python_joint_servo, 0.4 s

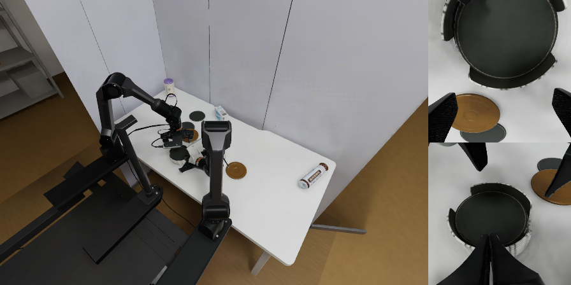R joints 35 118 -25 -41 -61 -4, 184 11 48, 13 86 -49, 99 -15 0, 0. L joints -50 104 -58 19 50 71, 232 100 67, 14 15 -98, -71 71 1, 99. Camera -265 -489 890, 54 39 -74, 59 -81 0
right.servo_j([0.616, 2.052, -0.433, -0.709, -1.058, -0.064])
right.gripper.move(0.000)
left.servo_j([-0.880, 1.816, -1.009, 0.340, 0.875, 1.234])
left.gripper.move(0.099)

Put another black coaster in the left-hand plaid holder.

left.servo_j([-0.661, 1.844, -1.140, 0.187, 0.941, 1.256])
left.gripper.move(0.100)
